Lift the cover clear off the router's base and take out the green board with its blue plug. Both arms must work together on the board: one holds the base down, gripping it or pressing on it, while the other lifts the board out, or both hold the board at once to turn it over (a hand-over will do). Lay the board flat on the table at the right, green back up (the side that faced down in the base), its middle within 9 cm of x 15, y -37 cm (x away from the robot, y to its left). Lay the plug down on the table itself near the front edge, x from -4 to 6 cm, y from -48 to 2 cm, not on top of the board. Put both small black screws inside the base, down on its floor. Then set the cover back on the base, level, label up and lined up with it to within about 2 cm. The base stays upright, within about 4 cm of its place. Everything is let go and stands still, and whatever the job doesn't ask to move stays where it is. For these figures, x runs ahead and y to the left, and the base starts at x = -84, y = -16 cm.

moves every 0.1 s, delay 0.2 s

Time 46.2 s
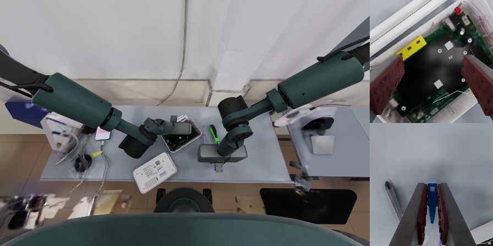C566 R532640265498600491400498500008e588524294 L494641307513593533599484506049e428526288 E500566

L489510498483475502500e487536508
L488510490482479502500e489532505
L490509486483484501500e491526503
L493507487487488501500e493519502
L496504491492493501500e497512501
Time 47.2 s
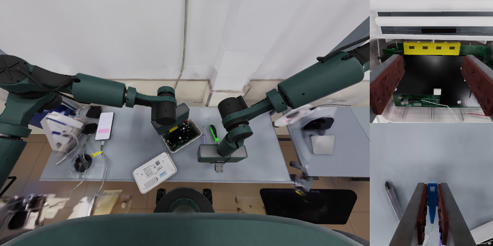C566 R532640265498600491400498500008e588524294 L487646304500600500583500555049e421548293 E500566

L500503501e501502500
L498508502e500505500
L498509502e500506500
L499505501e500503500
hold
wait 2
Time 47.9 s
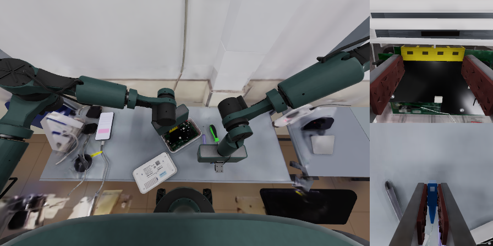C566 R532640265498600491400498500008e588524294 L487648305500600500583500555049e421549293 E500566

hold
L500501500500501500521
L500501500500501500521
L499502500500500500508
L499503500
L500503500
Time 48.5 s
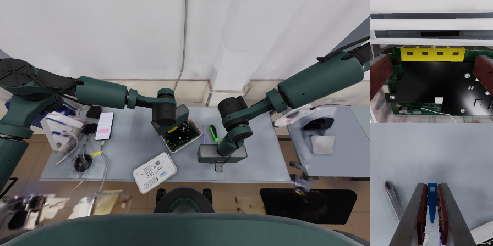C566 R532640265498600491400498500008e588524294 L487649305500600500584500555070e421549293 E500566

L500502500
L499502500
L499503500
L500503500
L500503500
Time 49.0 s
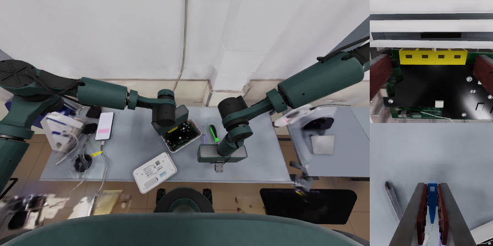C566 R532640265498600491400498500008e588524294 L487650305500600500584500555070e421550293 E500566

L500502500
L500502500
L500500500
hold
hold
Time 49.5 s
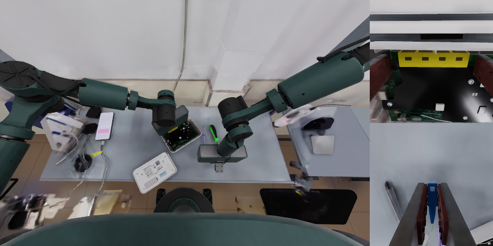C566 R532640265498600491400498500008e588524294 L487650305500600500584500555070e421550293 E500566

L500499500
L500498499
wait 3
L499500500500500500460
L500500500500500500460
L500500500500500500460
L499500500500500500460
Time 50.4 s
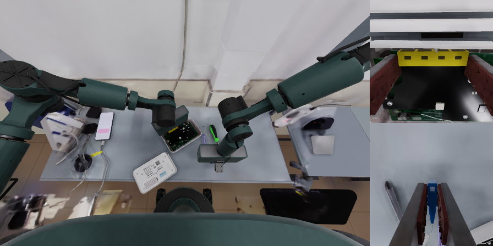C566 R532640265498600491400498500008e588524294 L487650305500600500584500554055e421550293 E500566

L500500500500500500460
L500477500
L500454500
L500470502
L500493501
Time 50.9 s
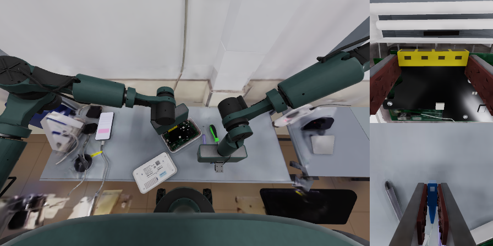C566 R532640265498600491400498500008e588524294 L487641305500600500584500554055e420547293 E500566

hold
hold
hold
hold
hold
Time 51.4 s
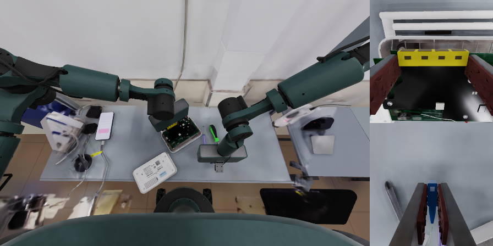C566 R532640265498600491400498500008e588524294 L487639305500600501584500554055e419543293 E500566

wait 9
R504501499 L505499500501503499490
R507502498500500501493 L511497499502505498490
R507502498 L513496499502506497490
R508503498500500501493 L513496499502507497490
R506502499 L510498499502505499490
R506502499 L510498500502505499490
R507503498500500501493 L513497499502506497490
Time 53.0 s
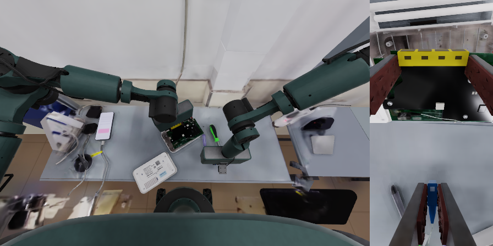C566 R535641264496599491400496499008e591524294 L492637304504600503589495546055e421543292 E500566

R508503498 L514497499503506497490
R508502498 L513497500503507498490
R505501498 L509497499502505498490
R505502499500500501493 L509498499501504498490
R507503498 L513498499502506498490
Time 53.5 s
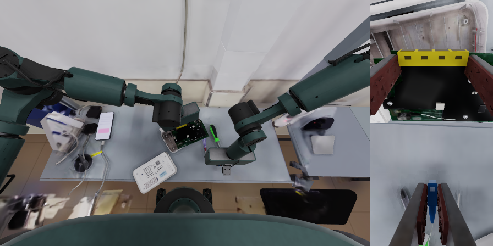C566 R539642263495599491400495499008e593523294 L499636304509599507593489535055e424543292 E500566

R508503498500500501493 L514498499503507497490
R508503498 L514498499502507497490
R506502498 L509498499501504499490
R506501498500500501493 L509499499502504499490
R507502498 L513499499503506497490
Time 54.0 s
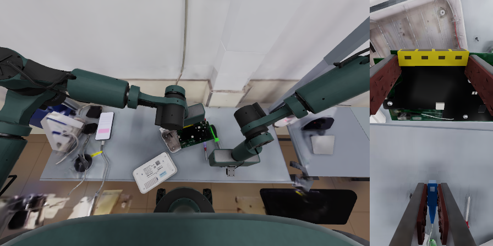C566 R543643261493599491400493499008e596523294 L506635303514599510596484523055e426543291 E500566

R508503498500500501493 L514498499502507497490
R508503498 L513498499502507498490
R505502499 L509499499502504498490
R505501499500500501493 L509500499502504498490
R508502498 L513499499502506498490
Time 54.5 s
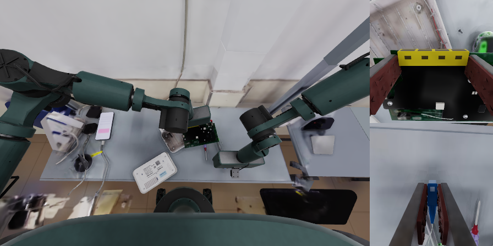C566 R546644260492599491400492499008e598523293 L512634303519597512597480513055e428543290 E500566

R509503498 L514499499502507498490
R508503497500500501493 L514499499502507497490
R505502498 L509500499502504498490
R505502499 L509500499502504498490
R507502499500501501493 L513500499502506498490
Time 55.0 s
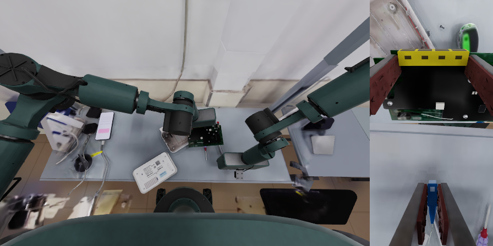C566 R550646259490599491400490499008e601523293 L518633303524596513597475501055e431544290 E500566

R508502498 L514500498502507498490
R508502498 L513500498502507497490
R506502498 L509500499502504498490
R505502499500500501493 L508500500502504499490
R505502499 L510500499502505498490
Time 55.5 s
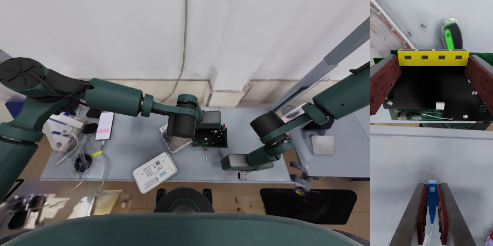C566 R554647258489599491401489500008e603523293 L525634302530594514595472488055e433546289 E500566

R506502498 L510500499501504498490
R505502498 L509500499501504499490
R504501499500500501493 L508501499501504499490
R504501499 L507501499501503498490
R504502499 L506500499501503498490
